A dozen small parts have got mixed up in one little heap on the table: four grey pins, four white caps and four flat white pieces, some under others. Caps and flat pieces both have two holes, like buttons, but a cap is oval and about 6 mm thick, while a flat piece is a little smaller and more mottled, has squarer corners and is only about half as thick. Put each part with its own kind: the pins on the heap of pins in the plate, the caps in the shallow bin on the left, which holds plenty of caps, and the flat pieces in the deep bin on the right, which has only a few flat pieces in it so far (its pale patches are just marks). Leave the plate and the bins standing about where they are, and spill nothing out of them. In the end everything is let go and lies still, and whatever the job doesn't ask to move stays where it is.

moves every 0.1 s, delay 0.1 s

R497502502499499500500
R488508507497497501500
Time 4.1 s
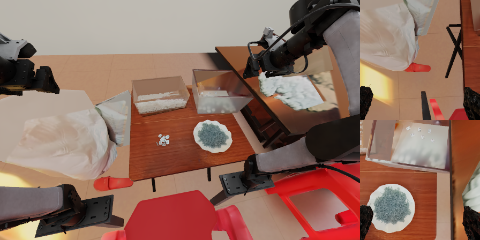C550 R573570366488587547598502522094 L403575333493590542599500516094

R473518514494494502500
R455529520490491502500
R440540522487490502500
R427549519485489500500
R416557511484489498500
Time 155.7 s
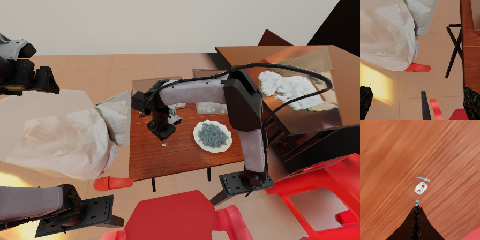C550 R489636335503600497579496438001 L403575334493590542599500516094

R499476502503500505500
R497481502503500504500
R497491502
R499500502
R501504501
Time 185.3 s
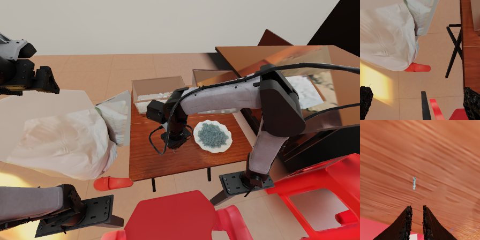C550 R504636324504600497579499561014 L403575334493590542599500516094

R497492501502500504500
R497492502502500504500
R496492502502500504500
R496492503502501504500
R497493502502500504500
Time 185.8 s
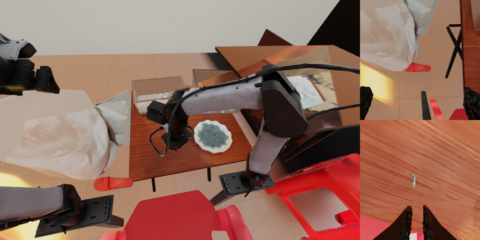C550 R504635324503600497579500561014 L403575334493590542599500516094

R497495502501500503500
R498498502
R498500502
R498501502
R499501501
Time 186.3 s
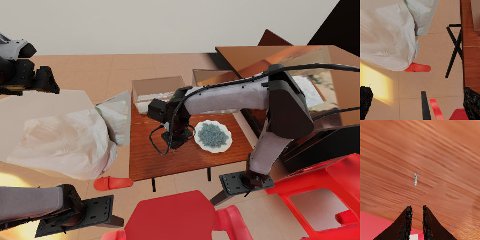C550 R503634324500600498579501561014 L403575334493590542599500516094

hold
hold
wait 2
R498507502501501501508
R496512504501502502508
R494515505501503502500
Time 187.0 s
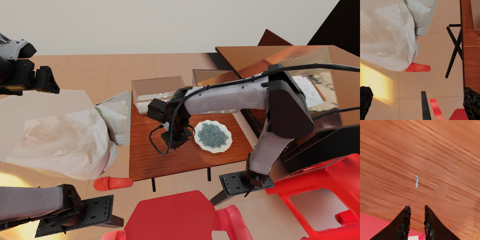C550 R503635324499600499579502561021 L403575334493590542599500516094

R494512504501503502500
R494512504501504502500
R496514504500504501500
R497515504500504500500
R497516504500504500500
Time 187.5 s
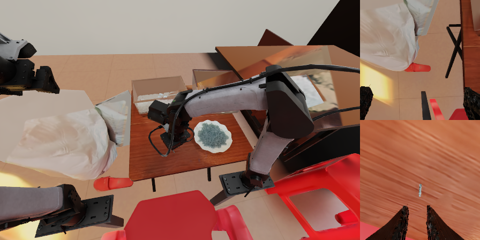C550 R501637325495600500580504560021 L403575334493590542599500516094

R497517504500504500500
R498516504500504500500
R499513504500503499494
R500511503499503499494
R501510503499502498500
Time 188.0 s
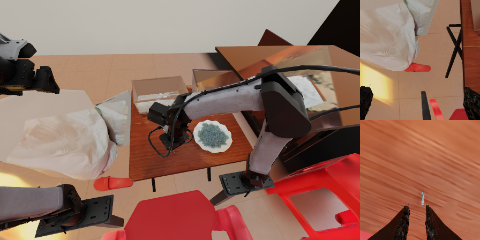C550 R499639326493600501581505559018 L403575334493590542599500516094

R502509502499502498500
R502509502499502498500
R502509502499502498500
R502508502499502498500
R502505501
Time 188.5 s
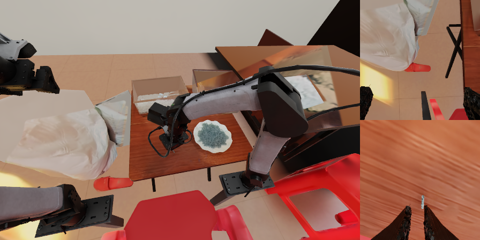C550 R499641326494600501581505558016 L403575334493590542599500516094

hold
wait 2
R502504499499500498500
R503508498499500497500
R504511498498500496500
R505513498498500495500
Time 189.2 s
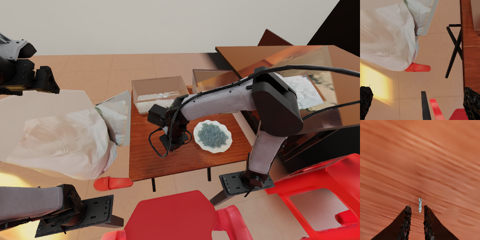C550 R500644326497600500582503557016 L403575334493590542599500516094

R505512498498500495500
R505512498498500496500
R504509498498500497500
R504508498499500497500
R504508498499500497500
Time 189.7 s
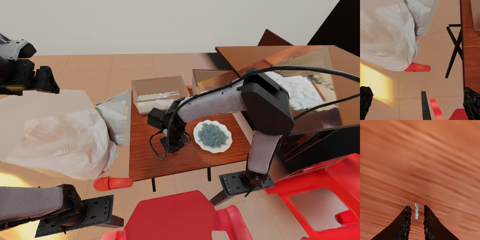C550 R501647326500600498583501556016 L403575334493590542599500516094

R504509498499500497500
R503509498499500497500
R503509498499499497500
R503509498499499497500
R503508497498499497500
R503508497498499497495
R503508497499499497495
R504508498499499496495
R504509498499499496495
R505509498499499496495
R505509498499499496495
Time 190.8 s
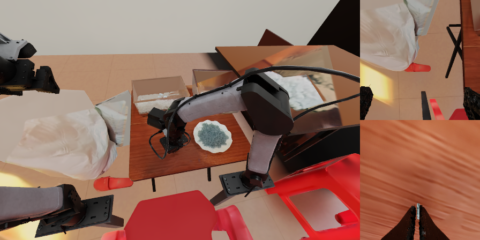C550 R501647326499600497583502556003 L403575334493590542599500516094

R506509498499499496500
R506509498499499496500
R506509498499499496500
R506509498499499496500
R504492499500499497507
R502475499501499499500
R502454499
R501433500
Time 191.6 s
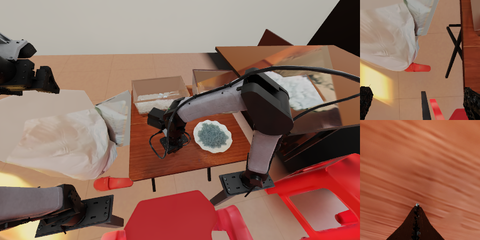C550 R501646325501600497583501556001 L403575334493590542599500516094

R499439501
R504457499
R511479496500499497500
R511488497499499496500
R506488499
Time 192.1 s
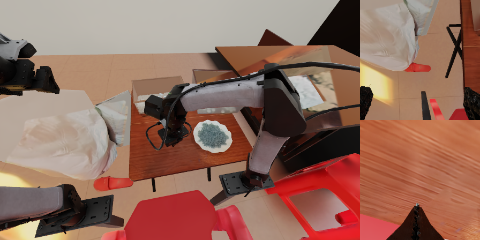C550 R500633326499600497583503556001 L403575334493590542599500516094

R504488500
R502488501
R500490501
R500493501
R499495502
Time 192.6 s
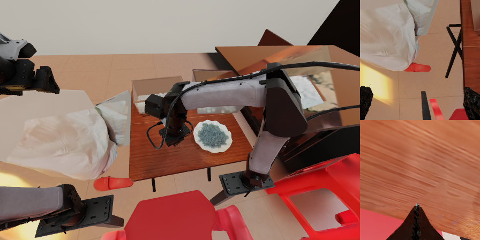C550 R501631325501600496583501556001 L403575334493590542599500516094

R499498502
R499499502
hold
hold
R514491507
R528482512501500500500
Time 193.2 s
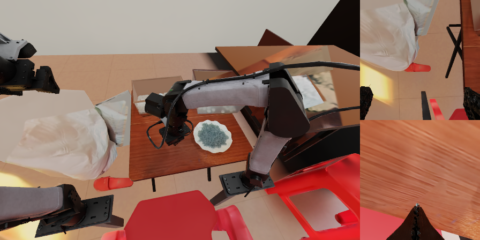C550 R501629326500600497582502557001 L403575334493590542599500516094

R538480514
R544487511
R546501506498499495500
R546509505497498494500
R545512506497498495500
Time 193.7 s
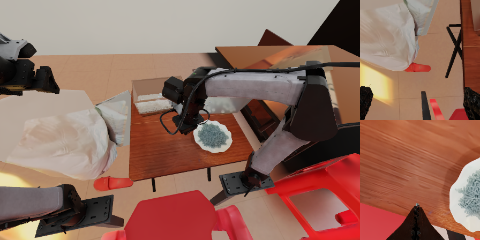C550 R513621333496600500584503554001 L403575334493590542599500516094

R543511507497498497500
R541513508498498498500
R539515508498497498500
R536520507498496498500
R532524509498496499500
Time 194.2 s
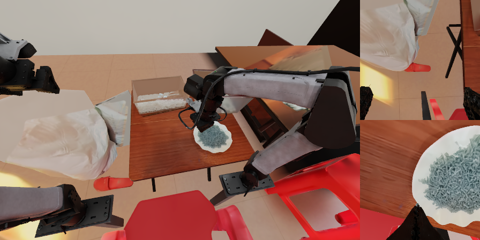C550 R532623339499600498586502552001 L403575334493590542599500516094

R526529509499496500500
R519530509500496501500
R512527507501496502500
R508523507502497502500
R505521506502497502500
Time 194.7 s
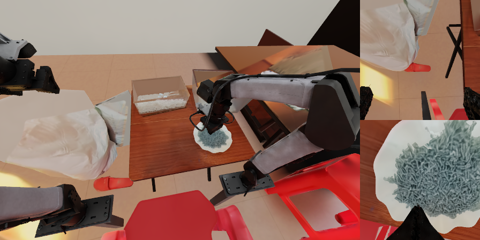C550 R542631342501600496585501553001 L403575334493590542599500516094

R504519505501498502500
R504518504
R503517503
R503518501
R503518500
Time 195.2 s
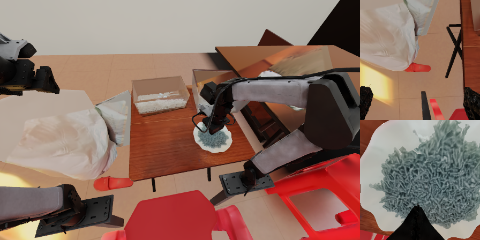C550 R544634344499600498584501554001 L403575334493590542599500516094

R502518499
R501518499
R499516498499499500515
R499515498499499500515
R500514497498499500510
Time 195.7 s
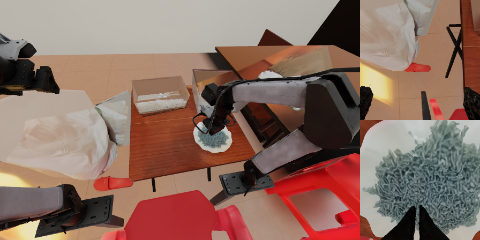C550 R544636344499600499584501554011 L403575334493590542599500516094

R500513496
R500513496
R500513496
R500511497
R499507498
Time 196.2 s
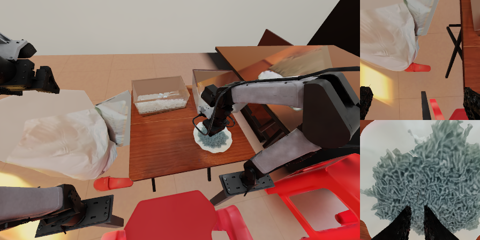C550 R545638344500600498584501555016 L403575334493590542599500516094

R498503499
R498501499
R499501498
R499501498
hold
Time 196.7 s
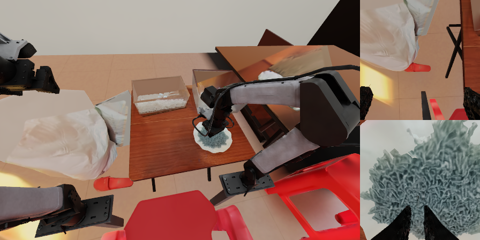C550 R545639344500600498584501555016 L403575334493590542599500516094

hold
R500484499
R500468499
R500453499500500500528
R499442501501500501528
R501455497500500500515
R504472493
R506487490497500498500
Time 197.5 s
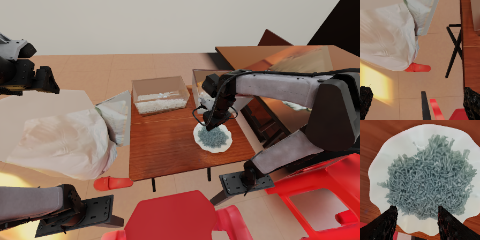C550 R543626346499600499584501555044 L403575334493590542599500516094

R505489493
R503489496
R502489498
R501490500
R500492501
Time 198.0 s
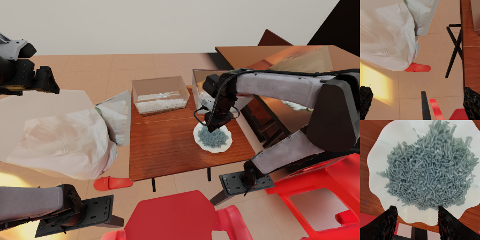C550 R545625344500600497584502555044 L403575334493590542599500516094

R500496501
hold
hold
hold
hold
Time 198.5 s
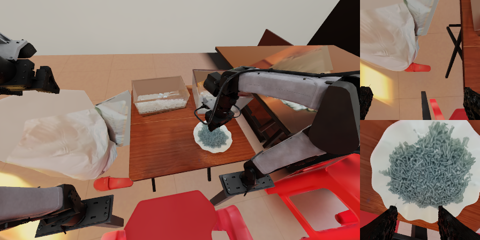C550 R545623344500600497584502555044 L403575334493590542599500516094

hold
hold
hold
hold
hold
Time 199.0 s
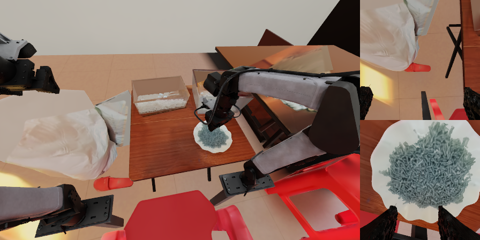C550 R545623344500600497584502555044 L403575334493590542599500516094

hold
hold
hold
hold
hold
